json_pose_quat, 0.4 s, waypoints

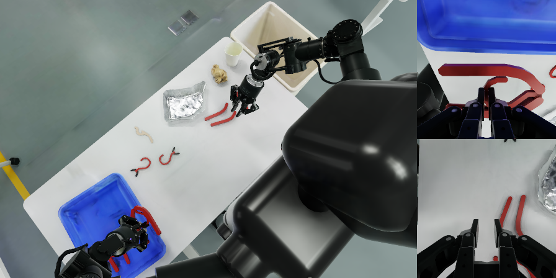R 315 -165 158, -6 47 -88, 99 -6 -10, 26. L 223 368 174, 1 -37 -93, 100 -6 4, 8. Camera 112 169 1121, 19 -18 -96, -67 -74 0
{"right": {"position": [0.315, -0.165, 0.158], "rotation": [0.200, -0.713, -0.657, -0.143], "gripper": 0.026}, "left": {"position": [0.223, 0.368, 0.174], "rotation": [0.142, 0.719, 0.670, -0.122], "gripper": 0.008}}

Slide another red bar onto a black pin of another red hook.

{"right": {"position": [0.359, -0.202, 0.105], "rotation": [0.094, -0.595, -0.795, -0.065]}, "left": {"position": [0.221, 0.429, 0.109], "rotation": [0.063, 0.742, 0.666, -0.047], "gripper": 0.000}}
